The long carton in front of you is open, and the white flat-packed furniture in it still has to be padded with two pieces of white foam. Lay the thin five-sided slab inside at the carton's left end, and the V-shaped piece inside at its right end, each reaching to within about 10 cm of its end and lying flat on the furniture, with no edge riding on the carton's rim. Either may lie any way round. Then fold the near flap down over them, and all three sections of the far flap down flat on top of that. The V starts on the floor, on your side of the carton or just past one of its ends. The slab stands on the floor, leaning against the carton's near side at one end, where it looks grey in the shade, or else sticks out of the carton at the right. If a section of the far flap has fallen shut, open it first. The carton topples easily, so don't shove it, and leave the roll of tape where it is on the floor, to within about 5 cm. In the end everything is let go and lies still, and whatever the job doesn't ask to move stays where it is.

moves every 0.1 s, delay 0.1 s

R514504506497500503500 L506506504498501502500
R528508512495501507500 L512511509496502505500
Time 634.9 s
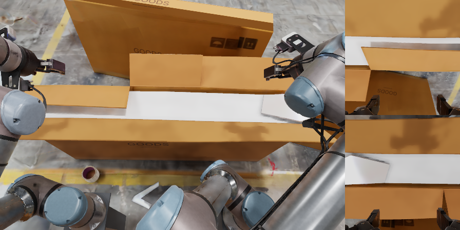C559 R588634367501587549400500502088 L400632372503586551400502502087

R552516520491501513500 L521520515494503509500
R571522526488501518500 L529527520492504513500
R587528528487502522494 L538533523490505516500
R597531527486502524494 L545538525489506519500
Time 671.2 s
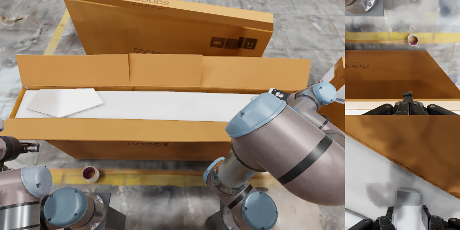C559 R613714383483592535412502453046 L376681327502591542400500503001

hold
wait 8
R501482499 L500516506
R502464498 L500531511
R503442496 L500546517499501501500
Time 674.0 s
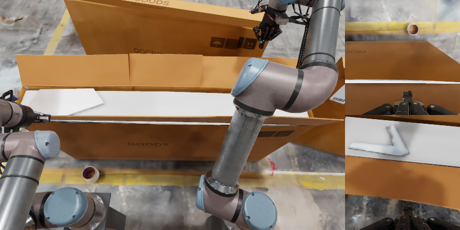C559 R602672446496598481400495497000 L377680356501591541400500504001

R486519511498506496500 L500486562
R493512506499503498500 L500494563
R497506503 L501501564
R499503502 L501509563
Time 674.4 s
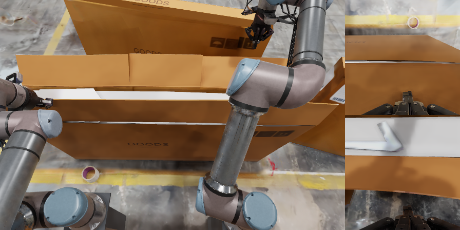C559 R598677450499598479400499503000 L377676370501591541400500504001

R500502501 L501515562
L501522559
L500528556
L500535551
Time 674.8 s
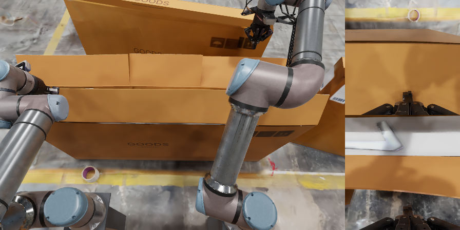C559 R598677450499598479400500503000 L378680385501591541400500504001

L500540547
L500546542
L500549537
L500546529
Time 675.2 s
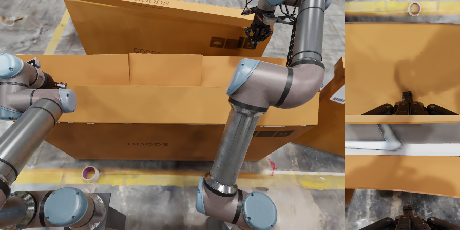C559 R598677450499598479400500503000 L378689396501591541400500504001

L500543522
L500538515
L500534511
L500525507
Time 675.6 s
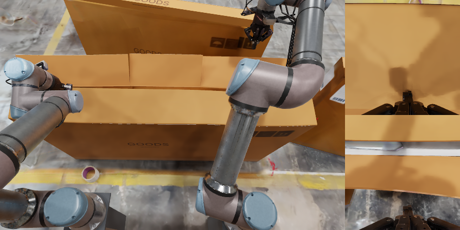C559 R598677450499598479400500503000 L378699402501591542400500504001

L500517504
L500510502
L500505501
L500502500
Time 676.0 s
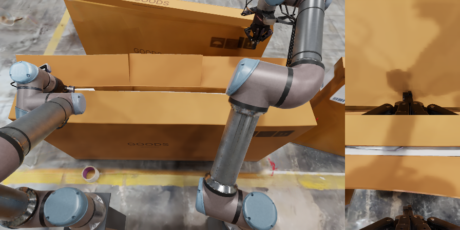C559 R598677450499598479400500503000 L378704403501591542400500504001

hold
hold
hold
hold
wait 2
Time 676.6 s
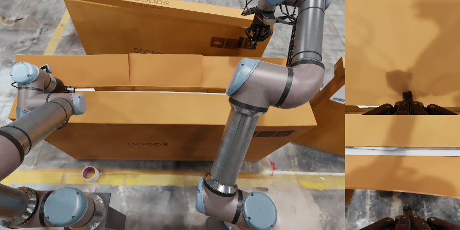C559 R598677450499598479400500503000 L378705403501591541400500504001

hold
hold
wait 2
L500483501
L500467501
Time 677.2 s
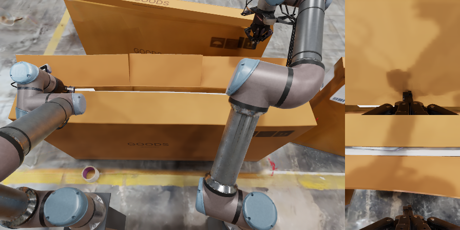C559 R598677450499598479400500503000 L378704403501591541400500504001

L514450513495500499500
L527438524489500498500
L544434540483500497515
L556434552479500497515
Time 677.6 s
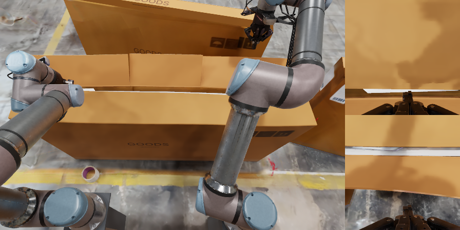C559 R598677450499598479400500503000 L381694406502592538400500504001

L566436558477500498528
L572438562475500499527
L577442563475500500528
L581446563475500500526
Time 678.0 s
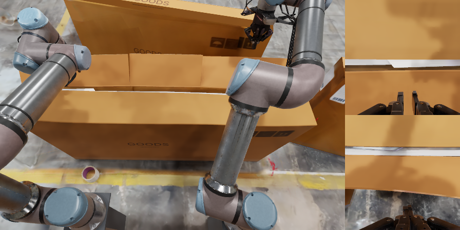C559 R598677450499598479400500503000 L396678419503598521400503503022

L585460565475500501523
L588472568475500502521
L590485567476500502509
L591494566477500503508
